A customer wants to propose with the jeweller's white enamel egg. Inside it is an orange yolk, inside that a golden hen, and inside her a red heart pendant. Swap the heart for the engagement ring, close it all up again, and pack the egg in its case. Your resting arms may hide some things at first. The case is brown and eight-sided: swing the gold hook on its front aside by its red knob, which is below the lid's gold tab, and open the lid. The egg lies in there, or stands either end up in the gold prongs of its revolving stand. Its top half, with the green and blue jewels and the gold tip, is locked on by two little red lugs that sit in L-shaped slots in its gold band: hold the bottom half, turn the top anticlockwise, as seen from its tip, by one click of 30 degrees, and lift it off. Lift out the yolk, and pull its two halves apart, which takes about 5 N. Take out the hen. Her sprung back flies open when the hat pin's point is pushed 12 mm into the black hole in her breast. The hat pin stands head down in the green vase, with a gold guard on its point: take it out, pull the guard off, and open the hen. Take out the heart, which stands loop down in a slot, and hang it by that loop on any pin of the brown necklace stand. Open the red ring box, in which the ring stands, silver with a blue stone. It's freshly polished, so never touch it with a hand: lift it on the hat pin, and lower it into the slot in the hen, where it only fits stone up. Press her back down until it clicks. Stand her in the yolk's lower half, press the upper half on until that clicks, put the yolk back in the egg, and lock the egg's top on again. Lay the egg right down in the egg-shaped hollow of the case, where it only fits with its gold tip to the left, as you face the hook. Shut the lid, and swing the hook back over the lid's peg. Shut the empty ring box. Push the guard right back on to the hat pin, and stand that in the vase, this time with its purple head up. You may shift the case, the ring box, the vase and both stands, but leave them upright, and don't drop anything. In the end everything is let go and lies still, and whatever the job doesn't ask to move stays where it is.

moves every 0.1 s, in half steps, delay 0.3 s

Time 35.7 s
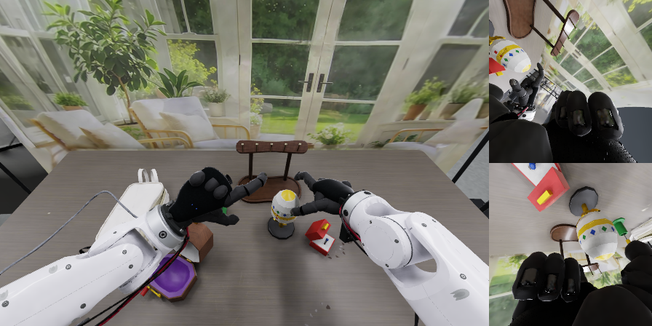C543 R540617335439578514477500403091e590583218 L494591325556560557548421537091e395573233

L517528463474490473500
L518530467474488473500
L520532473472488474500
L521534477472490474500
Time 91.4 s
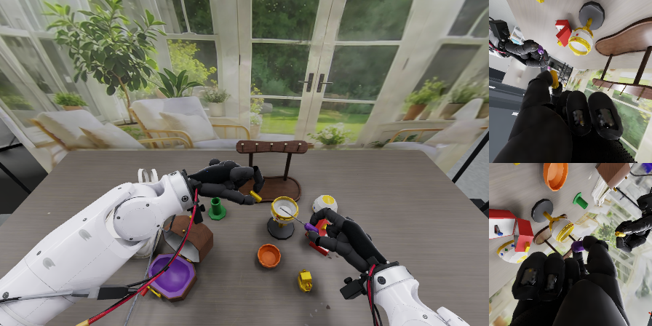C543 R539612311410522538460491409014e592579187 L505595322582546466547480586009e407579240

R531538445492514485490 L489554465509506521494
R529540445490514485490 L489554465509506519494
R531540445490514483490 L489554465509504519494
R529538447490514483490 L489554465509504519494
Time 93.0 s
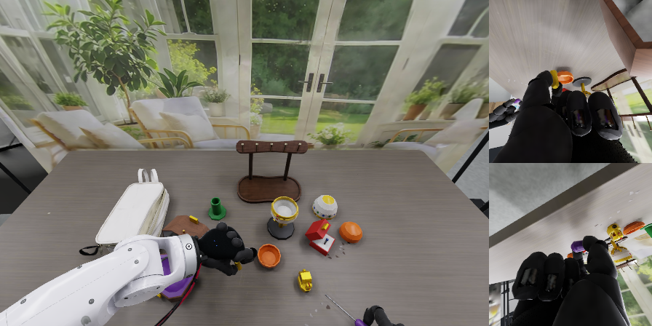C543 R564643270452567556424500435014e587566161 L497635300534591476569493572009e399577231

L503522490508504517494
L503518494503504508494
L506516497
L502518500500500502494
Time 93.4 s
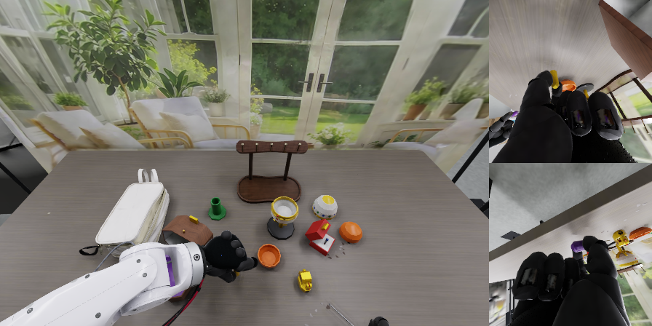C543 R564644268453569556423500436014e585565160 L496641298522596481571497570009e400578232

L502516500
L502514500
L500514500502500502494
L502514500
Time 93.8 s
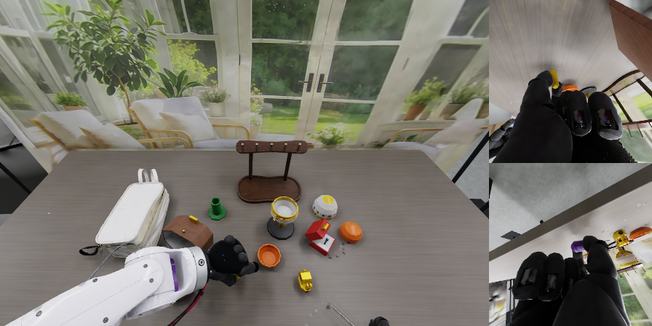C543 R564644268453569556423500436014e585565160 L496644298521596481572498570009e401578232

L502508498
hold
hold
hold
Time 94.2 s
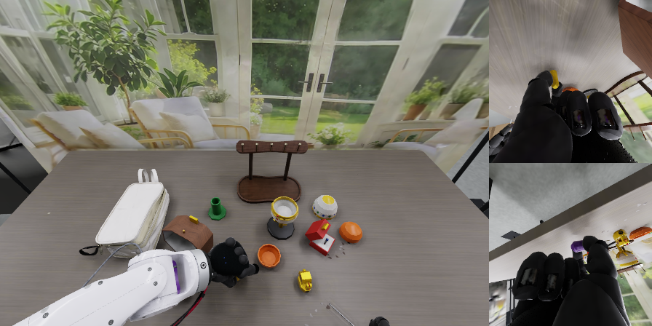C543 R564644268453569556423500436014e585565160 L496646298520596482572498569009e402579232

L500506500
L500512500
L500514500
L502508500500500498524
L502502500500500498524
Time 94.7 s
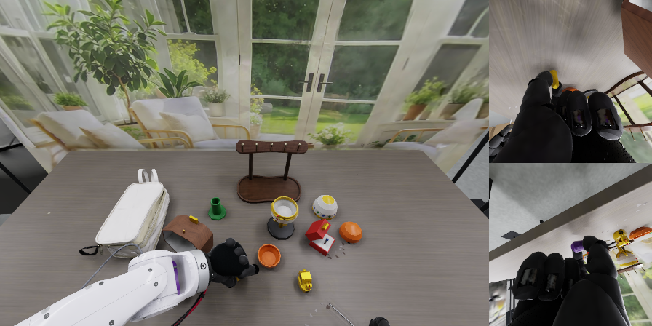C543 R564644268453569556423500436014e585565160 L496647298520596482572498570009e402579232

L500500498500500500516
hold
hold
hold
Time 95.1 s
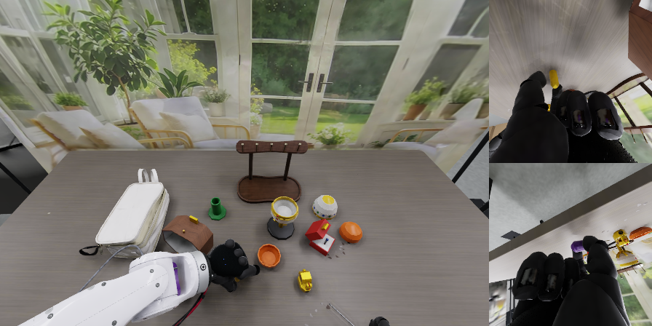C543 R564644268453569556423500436014e585565160 L496648298521596482572498570027e402579232

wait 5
L500474500
L500446500
L508438503506510501500
L515450504513520504500
L533462503517528506520
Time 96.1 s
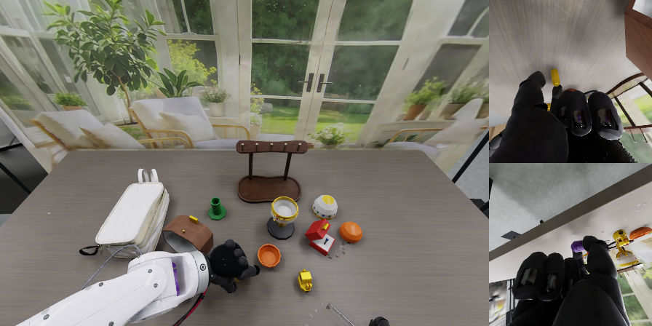C543 R564644268453569556423500436014e585565160 L496644298520596481572499570027e401578233

L548470499519532507520
L566468497519532505511
L572466496517532506500
L554474496513522504500
